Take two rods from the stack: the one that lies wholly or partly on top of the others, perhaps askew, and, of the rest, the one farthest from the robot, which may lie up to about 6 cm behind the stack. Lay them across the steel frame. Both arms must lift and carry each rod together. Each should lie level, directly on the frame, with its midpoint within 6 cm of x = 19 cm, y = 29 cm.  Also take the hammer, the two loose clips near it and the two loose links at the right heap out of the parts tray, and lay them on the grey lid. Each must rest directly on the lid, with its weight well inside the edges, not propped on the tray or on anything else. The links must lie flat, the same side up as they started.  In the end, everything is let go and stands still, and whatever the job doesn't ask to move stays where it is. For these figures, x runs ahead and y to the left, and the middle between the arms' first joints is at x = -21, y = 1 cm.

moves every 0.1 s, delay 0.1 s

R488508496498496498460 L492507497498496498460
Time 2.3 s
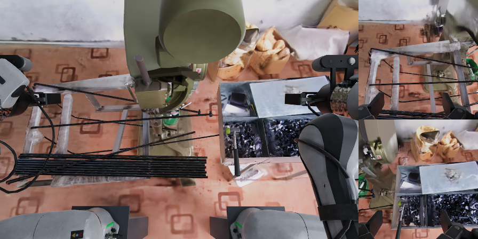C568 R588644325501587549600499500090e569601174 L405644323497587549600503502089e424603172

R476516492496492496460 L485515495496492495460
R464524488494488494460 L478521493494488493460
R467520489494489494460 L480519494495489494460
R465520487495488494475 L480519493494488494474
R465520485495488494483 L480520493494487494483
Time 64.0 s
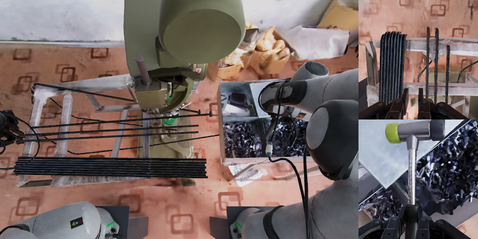C568 R608735343503600492582493443022e580583273 L354700313500600500494500600019e415574229

R549501537505515493490
R541500532505512494490
R543501533505513495490
R543501534505514495490
R548501537506516495490
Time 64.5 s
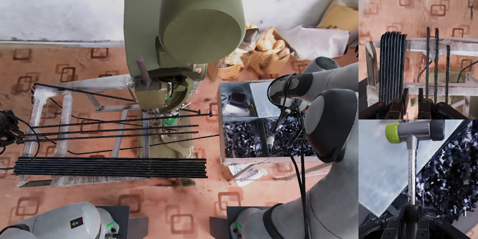C568 R621736351506600495573492432022e582587279 L354700313500600500494500600019e415574229

R542500533505513495490
R544500533505513495490
R545501534506514495490
R549500537506515495490
R542499532505513495490
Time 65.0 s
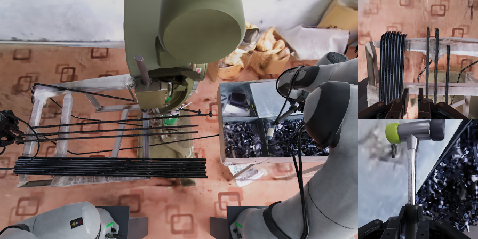C568 R634737361507600499560495420022e586592286 L354700313500600500494500600019e415574229

R545499533505513495490
R546500533505514495490
R550499536506515495490
R543499530505512495490
R542504529504512495490
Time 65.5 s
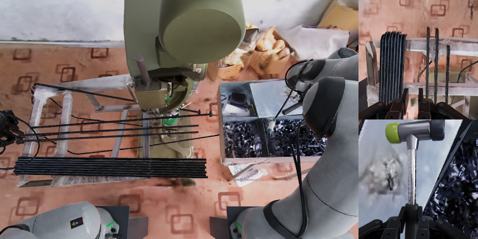C568 R645738369509600503549498413022e589598291 L354700313500600500494500600019e415574229

R539508528504511496490
R533508525503510496490
R528512521503507496490
R522514517502506496490
R517514515502504496490
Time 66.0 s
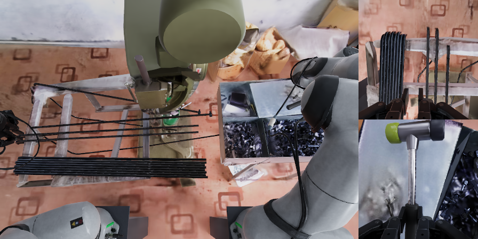C568 R654743374511599504540499408022e593604296 L354700313500600500494500600019e415574229

R515512515503504496490
R514509515503503496490
R513506514503503497490
R513504513503503497490
R513503512503502497490
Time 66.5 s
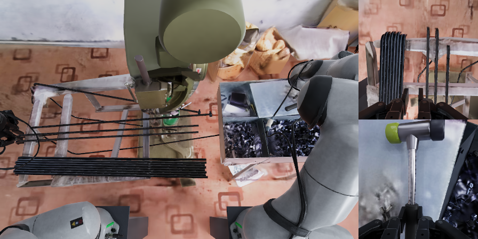C568 R655749375512599504539499408022e594609299 L354700313500600500494500600019e415574229

R512503512503502497490
R512502512503502497490
R511500512502502497490
R511499512502502497490
R511498512502502497490
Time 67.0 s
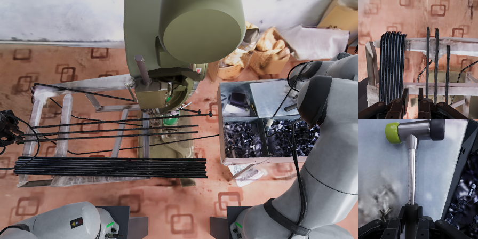C568 R656751375511599504538499408022e594610300 L354700313500600500494500600019e415574229

R511498511502502497490
R511498511502502497490
R511498511502502497490
R511498511502502497490
R511498511502502497490
R511498511502502497490
R510498509502501497490
R508498506
R505497502
R503497500
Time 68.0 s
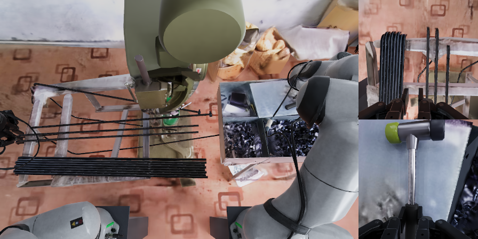C568 R658751378513599506537500407022e595612301 L354700313500600500494500600019e415574229

R503497500
R502497500
R502497499
R502497499
R502497499
R502497499
R502497499
R502497499
R502497498
R501497498
R501497498
R501498498499500499515
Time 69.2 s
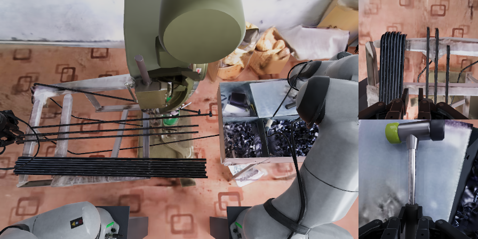C568 R658751378514599506537501407022e595612301 L354700313500600500494500600019e415574229

R501497498499500499515
R501497498499500499515
R501498497499499499509
R498500495
R497502493
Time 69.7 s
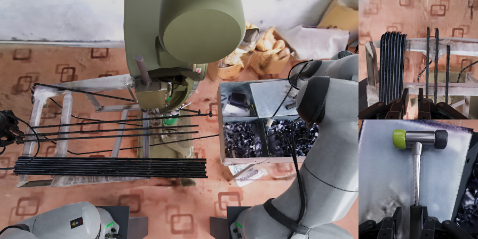C568 R659750380514599507536502407037e595612301 L354700313500600500494500600019e415574229

R497502492
R496502492
R496502492
R496502492
R496502492
R495486491
R493470490
R484467484497496501500
R473469477496494502500
R461480468495491503500
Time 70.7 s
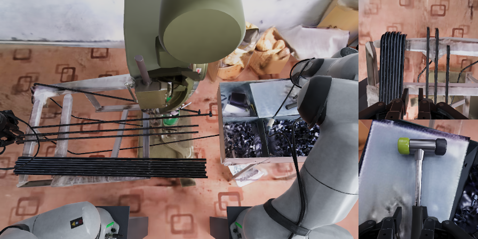C568 R659744380515598508538501408036e593608299 L354700313500600500494500600019e415574229

R453491461495489503500
R449497458495487503500
R460499465496489502500
R460499467497488502500
R459498468498488502500
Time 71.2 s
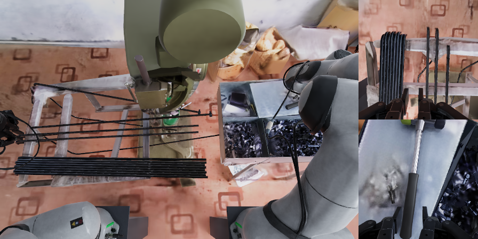C568 R647742371513599505547498412036e589601294 L354700313500600500494500600019e415574229

R455498466498486502500
R462497471498489502500
R460496470498488502500
R459495469498487502500
R455496466498486503500
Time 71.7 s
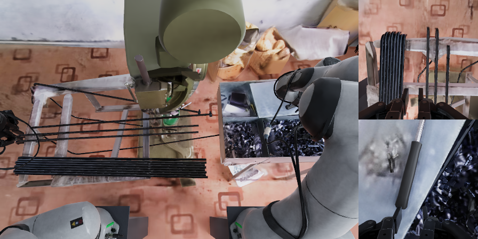C568 R635743363511599503557497418036e586595289 L354700313500600500494500600019e415574229

R463496471499489502500
R461496470499488502500
R460495469499487502500
R456496466499486503500
R463495471499488502500
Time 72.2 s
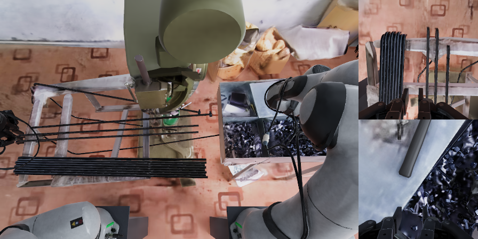C568 R622744354508600503567496426036e583591285 L354700313500600500494500600019e415574229

R463495470499488502500
R461495469499487502500
R457496466499486503500
R464495472499489502500
R463495471499488502500
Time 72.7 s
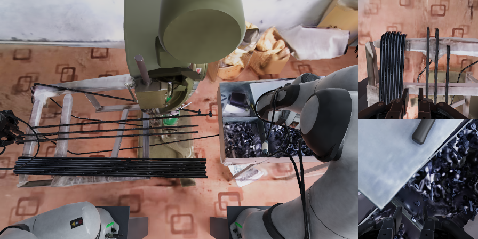C568 R609745346506600502576497435036e580587280 L354700313500600500494500600019e415574229

R462494470499488502500
R457495467499486503500
R465495472500489502500
R464495471500488502500
R463495469500487502500
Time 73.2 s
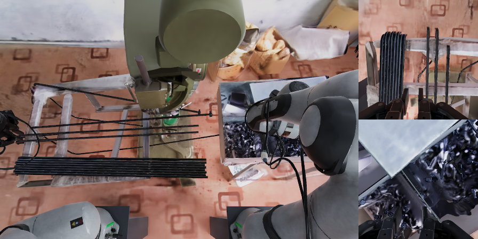C568 R597745338503600500584497445036e578584276 L354700313500600500494500600019e415574229

R459495466500486502500
R466495472500489502500
R468497473500489502500
R472499476500490502500
R474502477500490502500
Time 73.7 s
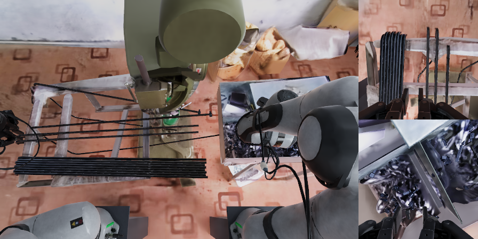C568 R585746329502600500590499456036e575582272 L354700313500600500494500600019e415574229

R478502479500492502500
R484505484500494501500
R490507488501496501500
R494509490
R495511491
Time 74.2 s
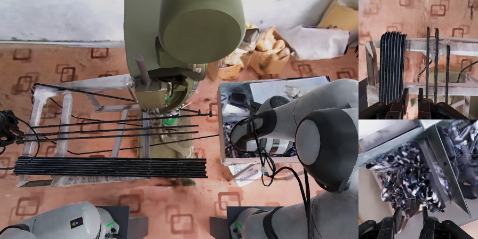C568 R579747325501600500593499463036e574582272 L354700313500600500494500600019e415574229

R496514491
R497515492
R497516492
R498514493
R499511494
